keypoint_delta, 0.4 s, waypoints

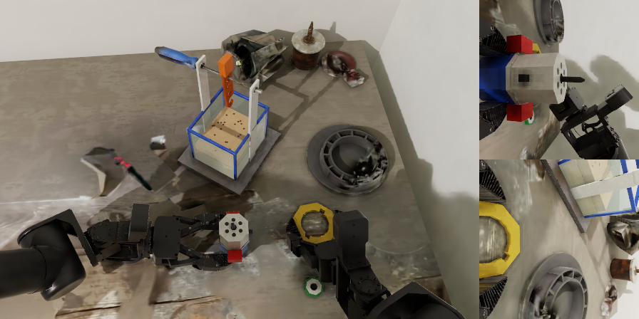R 156 765 301, -16 56 81, 98 0 19, 90. L -11 736 241, 98 20 5, 5 1 -100, 52. Camera 777, 0 86 50, 100 0 0

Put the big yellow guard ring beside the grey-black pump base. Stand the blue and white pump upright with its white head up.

R499500500541500508461500492 L500506500498502539502503457
